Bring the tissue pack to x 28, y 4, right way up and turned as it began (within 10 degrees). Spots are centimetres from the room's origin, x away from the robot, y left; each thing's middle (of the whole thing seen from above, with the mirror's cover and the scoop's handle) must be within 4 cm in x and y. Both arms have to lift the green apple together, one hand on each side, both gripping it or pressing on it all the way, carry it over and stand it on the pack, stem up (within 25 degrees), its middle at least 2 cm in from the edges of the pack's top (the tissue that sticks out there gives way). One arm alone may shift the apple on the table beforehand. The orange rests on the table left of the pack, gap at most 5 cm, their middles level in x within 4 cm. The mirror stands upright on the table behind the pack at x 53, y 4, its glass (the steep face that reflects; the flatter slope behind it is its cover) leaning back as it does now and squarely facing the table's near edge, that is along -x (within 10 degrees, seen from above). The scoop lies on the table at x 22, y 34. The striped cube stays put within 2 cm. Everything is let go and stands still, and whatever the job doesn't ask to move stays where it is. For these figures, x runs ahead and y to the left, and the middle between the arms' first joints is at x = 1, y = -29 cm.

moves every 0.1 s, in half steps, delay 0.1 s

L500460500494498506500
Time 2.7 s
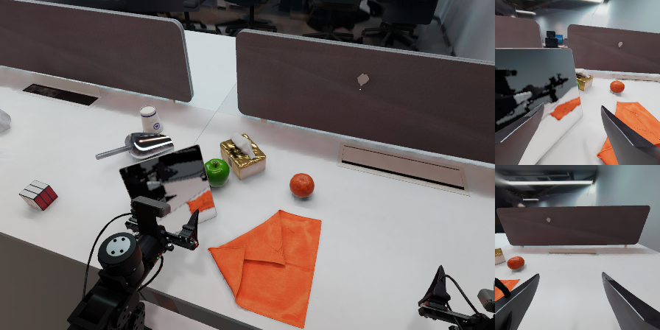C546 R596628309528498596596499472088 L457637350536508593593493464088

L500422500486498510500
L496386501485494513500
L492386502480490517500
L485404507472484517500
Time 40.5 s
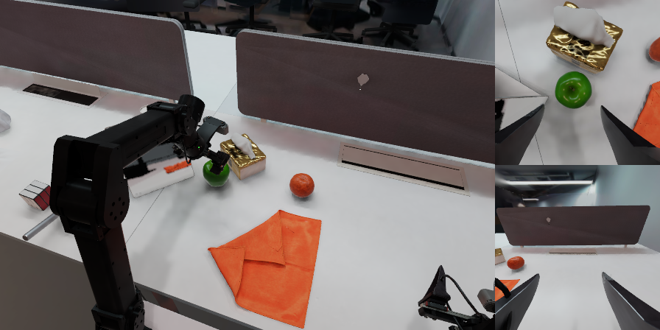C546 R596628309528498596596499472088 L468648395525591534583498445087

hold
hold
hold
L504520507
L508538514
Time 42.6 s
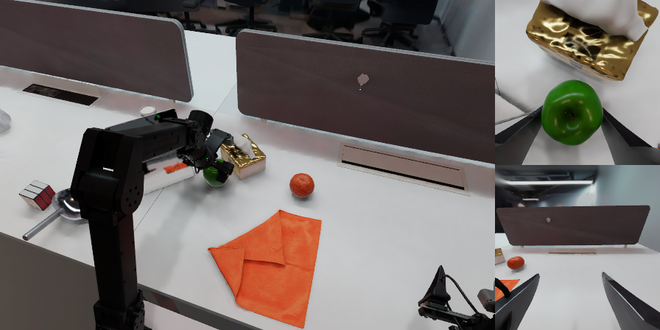C546 R596628309528498596596499472088 L471663400524591533584498445081

L501498504502500499487
hold
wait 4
L508496472500510500490
L515494445500518500490
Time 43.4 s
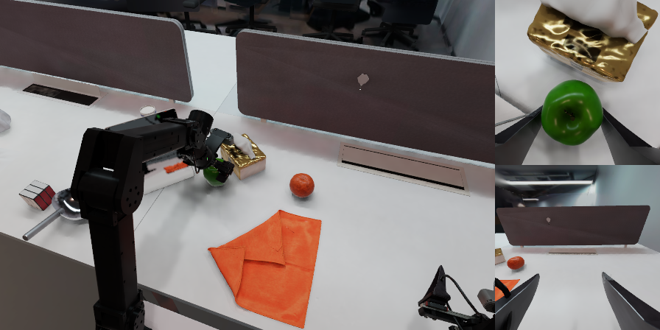C546 R596628309528498596596499472088 L471663399524591534583498445081

L528494429498526501490
L536494433500530500490
L551494447500530500490
L561494459501530498490
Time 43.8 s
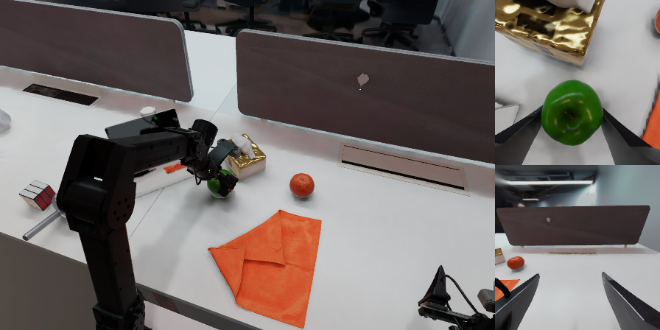C546 R596628309528498596596499472088 L476662388528591529575498433081

L569494466501530498490
L572494474499528498490
L573494492499528498490
L572498503498528501490
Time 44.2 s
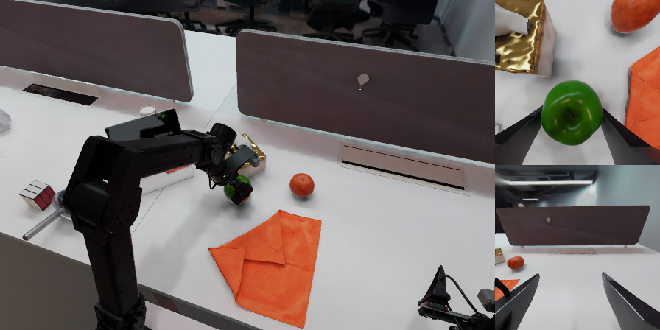C546 R596628309528498596596499472088 L490662383534591525561499421081

L542500502498518501490
L536498502498516501490
L541498504498518499490
L544498506499518498490
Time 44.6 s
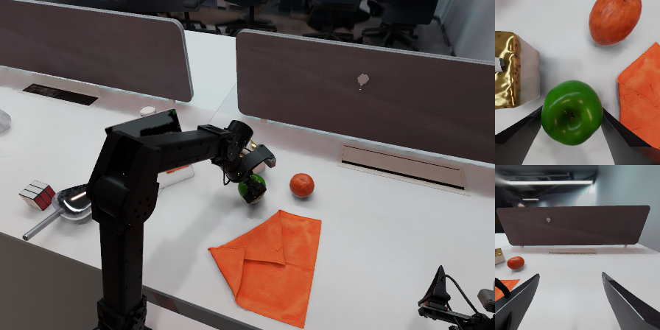C546 R596628309528498596596499472088 L499662385536591520552499414081

L529498498498512499490
L523498499498510499490
L523500501498510499490
L523500499498510501490
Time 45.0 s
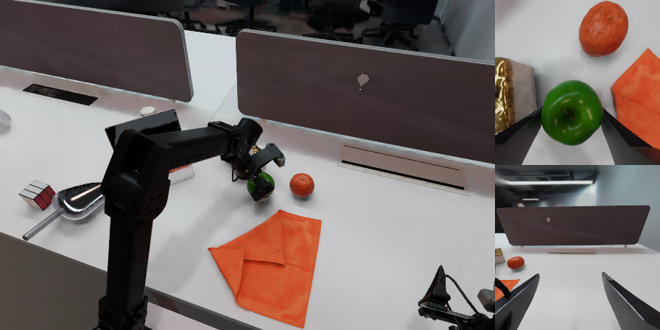C546 R596628309528498596596499472088 L505662386538591518546498411081

L520500496498510501490
L516498499499508498490
L516498499499508498490
L518498499498508499490
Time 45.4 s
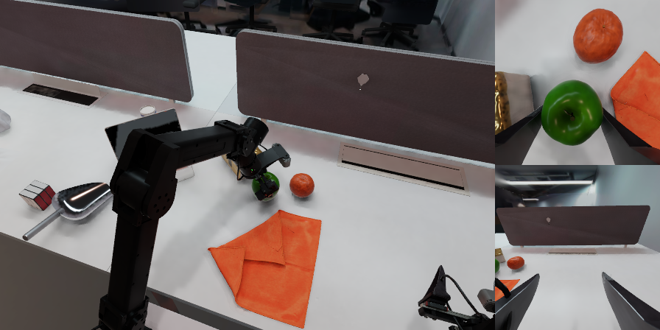C546 R596628309528498596596499472088 L508662387538591516542499409081

L518498499498508499490
L510500497498506499490
L505498494
L503498495
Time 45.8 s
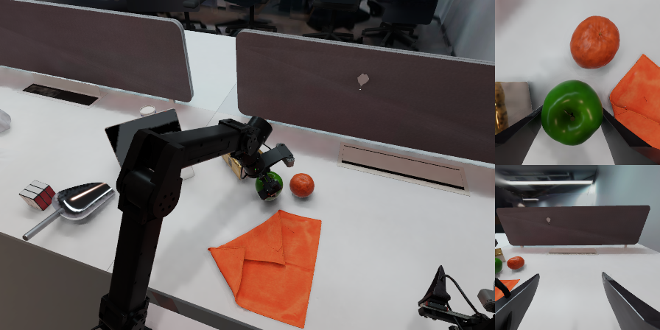C546 R596628309528498596596499472088 L510663387539591515539498408081

L503496495
L503496495
L503498495
L503498497
hold
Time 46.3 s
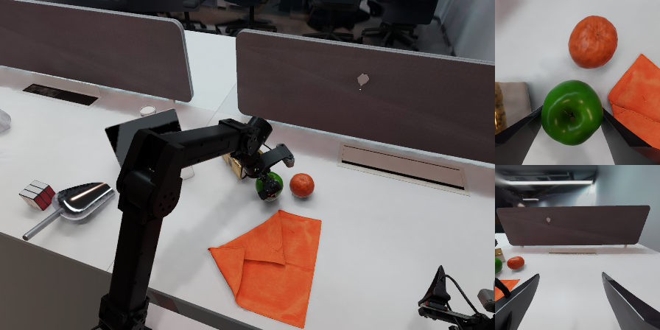C546 R596628309528498596596499472088 L510662387539591514538498408081

hold
hold
hold
L500500500500500500514
L500500500500500500508
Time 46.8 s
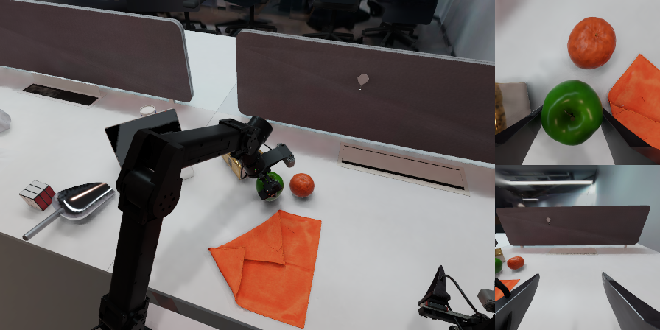C546 R596628309528498596596499472088 L511662387539591514538497408081

L500500500500500500506
hold
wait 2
L486472496
L474444491
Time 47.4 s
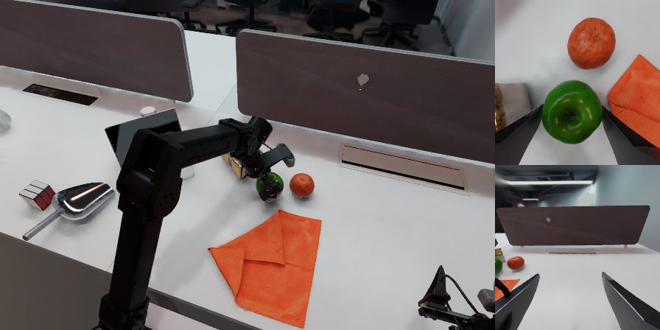C546 R596628309528498596596499472088 L511662386539591513538497407087

L466428510503488495500
L460430533506478492500
L463458551505468490500
L470476559505464488500
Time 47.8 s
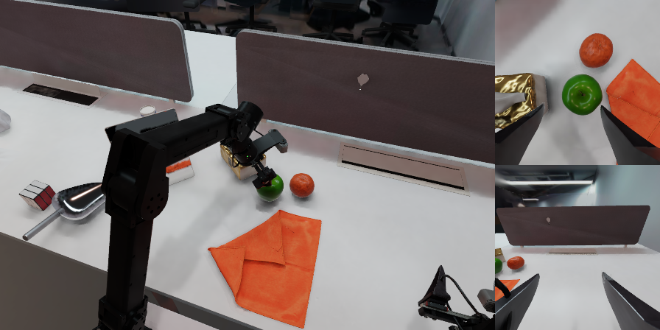C546 R596628309528498596596499472088 L505651390541589519545498411087

L477482568507462489490
L476484572510460491490
L474488573510460493494
L472490573510460493500
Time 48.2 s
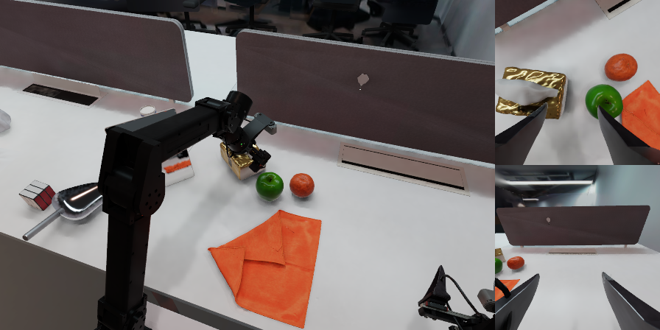C546 R596628309528498596596499472088 L500647401541586532564498423078

L472488573513460494500
L472488571511460495500
L481492548508472498500
L482494543507476496500
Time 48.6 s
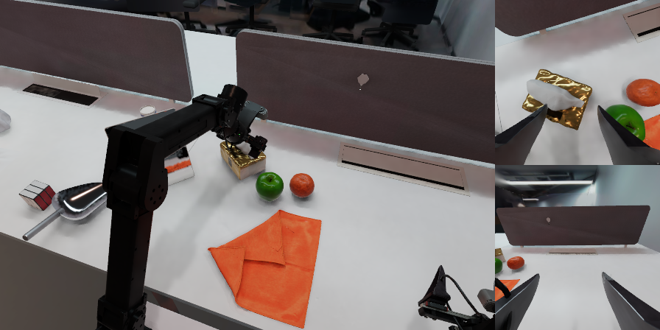C546 R596628309528498596596499472088 L495646414534582546580500441078

L482494543507476496500
L482492545507476496500
L483494534506480498500
L486496529505482496500
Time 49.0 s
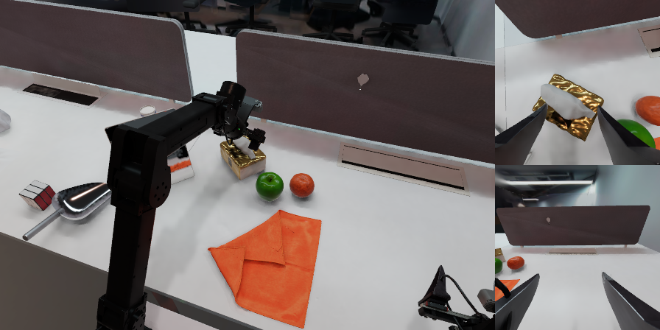C546 R596628309528498596596499472088 L494645420531580551586500449078

L487496527505484496500
L489494526506486498500
L489494524504488499500
L488494522504488499500
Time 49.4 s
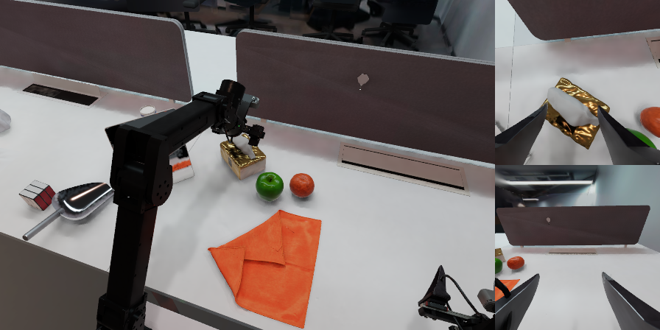C546 R596628309528498596596499472088 L492645423528579555590499456078

L487498521504488499500
L487498521504486499500
L491496517504490499500
L491496513504494499500
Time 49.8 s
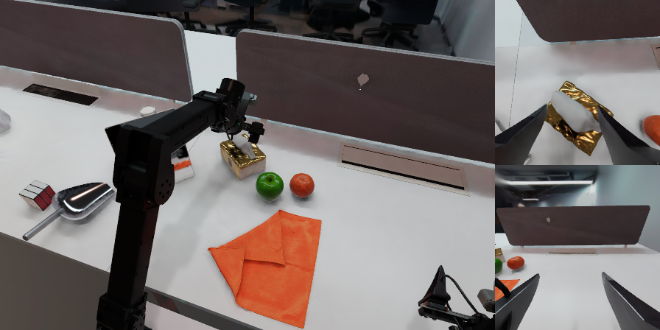C546 R596628309528498596596499472088 L491645426526578557592498460078

L492496509
L494496508
L495498506
L495498506
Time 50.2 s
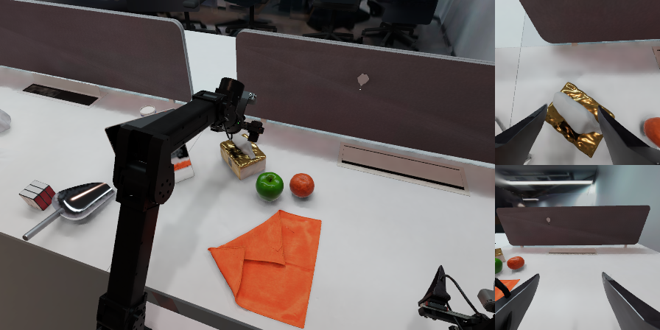C546 R596628309528498596596499472088 L491645427526578557592498461078

L495498506
L497498503
hold
hold
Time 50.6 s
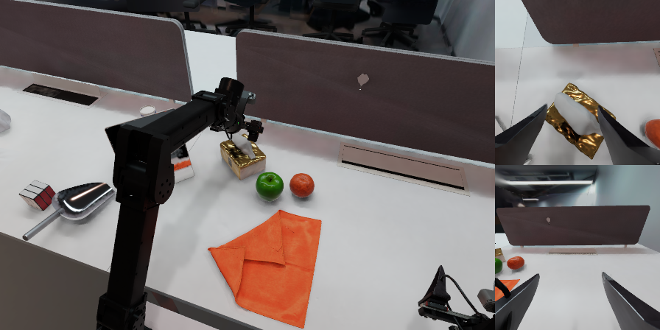C546 R596628309528498596596499472088 L490645427525577558593499462078

hold
L509514524
L520526546
L523542554
L521546550496498501500
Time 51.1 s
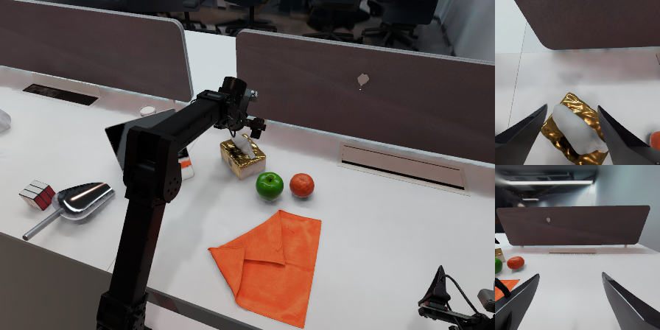C546 R596628309528498596596499472088 L494648435525576559593499462078

L516550539
L511558528
L508556519
L507548517
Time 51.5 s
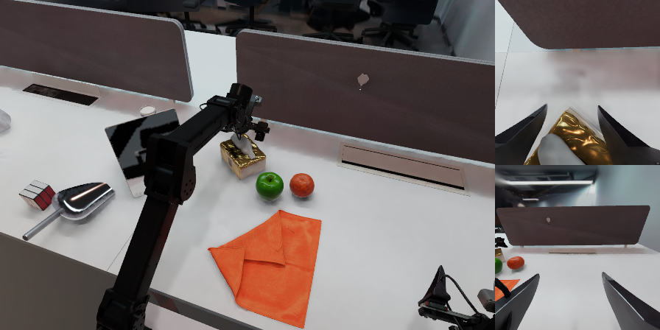C546 R596628309528498596596499472088 L496660441524578558593499463078

L500522500
L493504483
L478492461
L467494447
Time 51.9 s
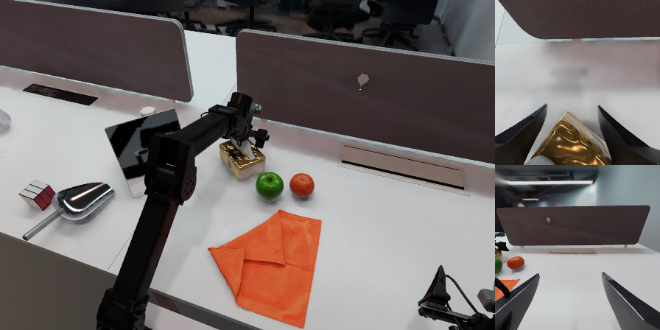C546 R596628309528498596596499472088 L495664439524578558593499463078

L460494443
L460494443
L461494441
L463494440
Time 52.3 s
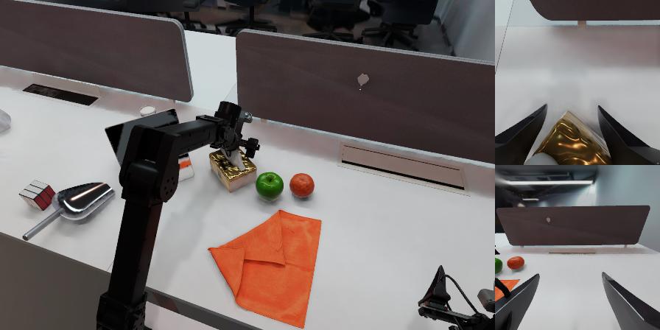C546 R596628309528498596596499472088 L487663428524578558593498465078

L463496440
L461496441
L461498441
L461498441
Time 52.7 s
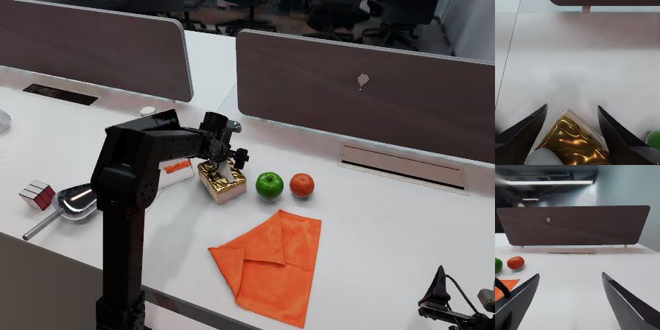C546 R596628309528498596596499472088 L479663416524577559593498465078

L462498438
L462500438
L462502438
L462502438
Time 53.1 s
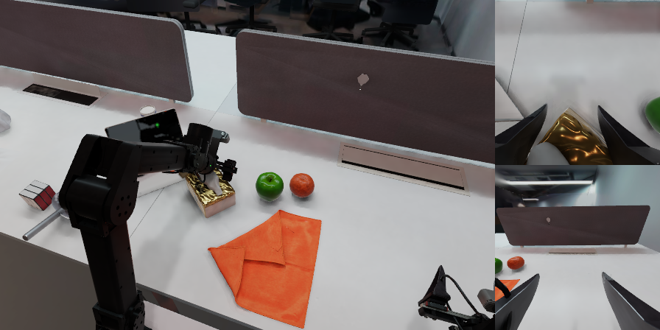C546 R596628309528498596596499472088 L471662404524577559594498465078

L460502437
L460504437
L462504436
L462504436
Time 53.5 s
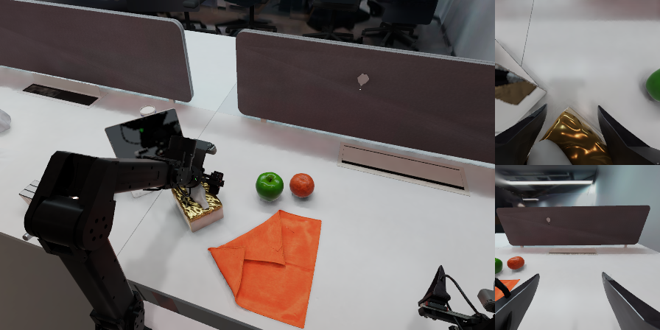C546 R596628309528498596596499472088 L462662390524576560594498465078

L477506459
L481504464
L480504460
L476506457
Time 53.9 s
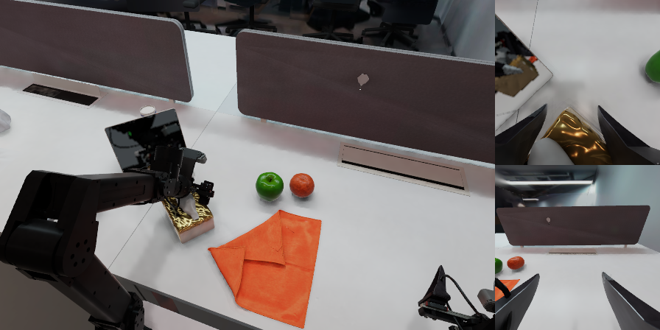C546 R596628309528498596596499472088 L457662384524576561594498465078

L487508471
L490510474494504502500
L490508474494504502500
L489510472
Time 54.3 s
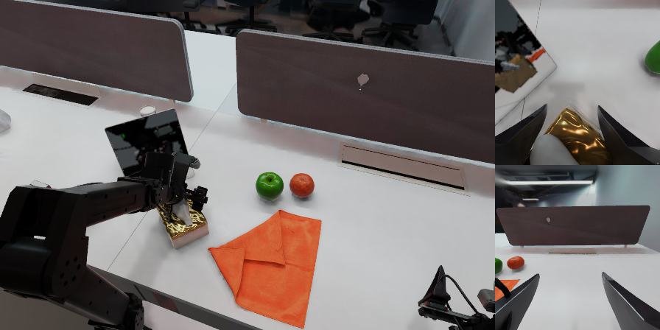C546 R596628309528498596596499472088 L454661380524576561593499465078

L491510476
L491510478
L493510477
L492510475
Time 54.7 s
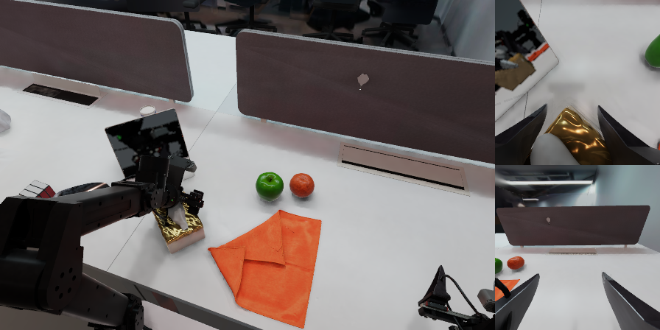C546 R596628309528498596596499472088 L452661377524576561593499464078

L493510477
L497510482
L500510487
L501510489
